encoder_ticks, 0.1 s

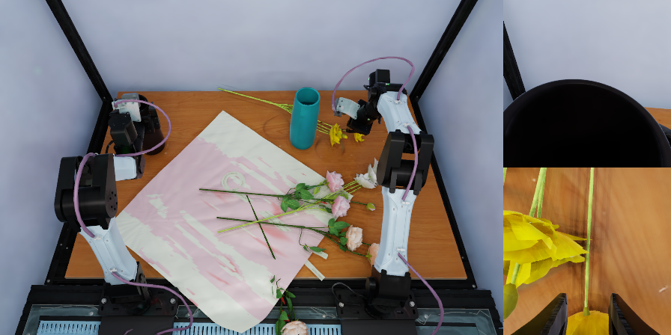R joints -6 144 129 -58 -14 -73, 557 -310 56, 30 23 -93, 91 -37 20, 27. L joints 6 109 52 49 0 0, 528 363 181, 98 11 -13, 12 -99 0, 79. Camera -173 -5 959, 53 2 -85, 2 -100 -2
1984,3681,3511,1390,1884,1222,27,2112,3284,2643,2604,2043,2045,79

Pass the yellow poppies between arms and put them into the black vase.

1987,3728,3525,1414,1888,1229,26,2112,3284,2643,2604,2043,2045,68
